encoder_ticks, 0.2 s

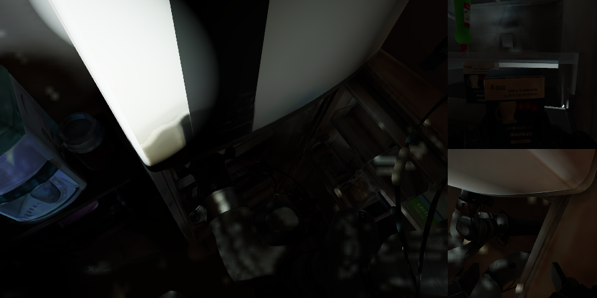R joints 58 -28 -81 -67 12 40 -38, 276 -456 499, -14 64 -75, 42 -65 -63, 89. L joints 20 -72 -73 -145 -143 197 -106, 382 14 345, 100 6 -4, -6 100 -1, 64. Camera 16 62 906, 46 -16 -87, -33 -95 0
2703,1734,1129,1288,2186,2508,1620,89,2274,1233,1215,396,425,4290,847,64

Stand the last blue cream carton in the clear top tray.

2703,1734,1129,1288,2186,2508,1620,89,2367,1260,1199,455,436,4290,850,26
